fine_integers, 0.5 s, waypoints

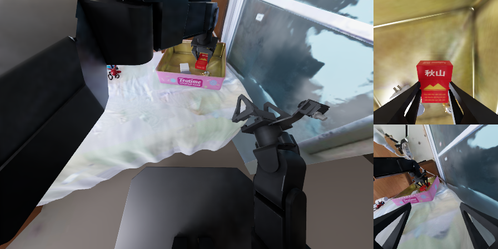R 432 -175 92, 100 2 3, 3 -95 -32, 99. L 752 -51 40, 17 -8 -98, -35 -94 1, 49. Base. Camera 216 24 326, 51 1 -86, 1 -100 0
43172,-17518,9182,-20031,3120,-20594,9939,75233,-5075,4029,30361,-5446,2738,4871,0,0,0

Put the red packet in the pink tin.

43175,-17517,9165,-20035,3119,-20591,9938,75395,-5060,3194,30336,-5433,2911,6910,0,0,2
